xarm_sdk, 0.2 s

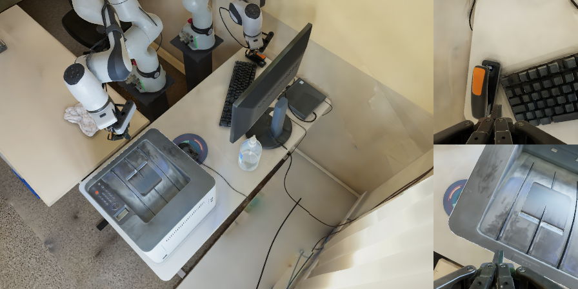R 358 -596 359, 22 8 -97, 40 -92 1, 0. L 333 245 131, -6 24 -97, 16 -96 -25, 0. Camera 1007 -816 1449, -30 35 -89, 75 67 0
right.set_servo_cartesian([358.1, -595.7, 359.0, 179.2, -13.5, 23.7])
right.set_gripper_position(0)
left.set_servo_cartesian([333.0, 244.6, 130.8, -165.6, 1.2, 9.7])
left.set_gripper_position(0)

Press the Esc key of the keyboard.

right.set_servo_cartesian([368.7, -674.2, 358.4, 179.5, -6.5, 29.2])
right.set_gripper_position(3)
left.set_servo_cartesian([343.1, 252.1, 111.9, -163.9, 3.4, 10.9])
left.set_gripper_position(2)
